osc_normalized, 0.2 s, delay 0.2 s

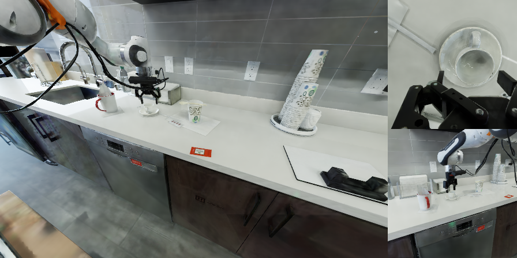R 750 102 57, 0 -1 -100, -43 90 -1, 88. Camera 162 -456 359, 78 32 -53, 40 -91 4

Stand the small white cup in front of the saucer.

[0.001, 0.001, -0.037, 0.000, 0.000, 0.000, -1.00]
